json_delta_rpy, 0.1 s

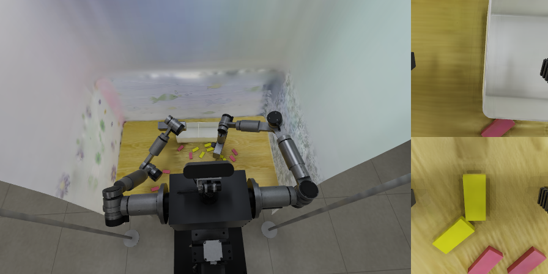R 384 -94 41, 1 1 -100, 93 -37 1, 92. L 539 185 99, 34 1 -94, -3 -100 -2, 92. Camera -182 24 1338, 47 -3 -88, -6 -100 0

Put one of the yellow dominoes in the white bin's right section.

{"right": {"position": {"x": 0.8, "y": -0.4, "z": -0.1}}}
